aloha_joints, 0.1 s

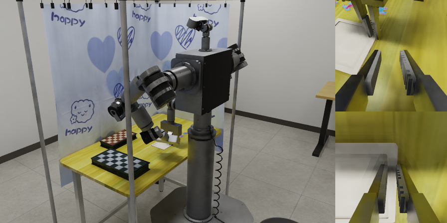R joints 145 -105 -20 60 64 -67 -2, 278 -85 14, -1 0 -100, -100 2 1, 9. L joints -139 -99 -108 -69 50 44 -143, 222 -15 61, 22 -76 -61, -96 -28 0, 20. Camera -761 1381 901, 55 -76 -34, -81 -59 0
[-2.431, -1.724, -1.883, -1.204, 0.875, 0.773, -2.490, 0.25, 2.537, -1.840, -0.354, 1.051, 1.120, -1.166, -0.030, 0.12]

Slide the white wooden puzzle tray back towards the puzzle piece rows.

[-2.431, -1.724, -1.883, -1.204, 0.875, 0.773, -2.490, 0.26, 2.548, -1.865, -0.352, 0.977, 1.160, -1.152, -0.121, 0.08]
